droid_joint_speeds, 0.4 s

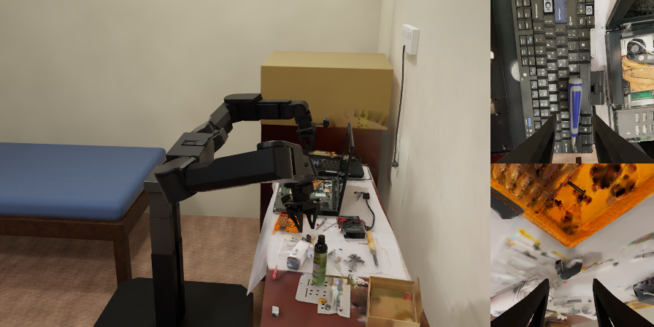R joints -112 25 118 -101 -74 54 71, 515 -138 40, 20 -26 -94, 78 62 0, 46. L joints 123 -77 -114 101 95 14 -82, 523 441 130, 28 -1 -96, -15 -99 -4, 37. Torso joints 200. Base. Camera 501 -1645 807, -12 93 -34, 99 12 0

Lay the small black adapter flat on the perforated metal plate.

[0.00, 0.00, 0.01, 0.00, 0.05, -0.01, 0.00, 0.53, 0.00, 0.00, 0.00, 0.00, 0.00, 0.00, 0.00, 0.62, 0.000, 0.000, 0.000, 0.000]
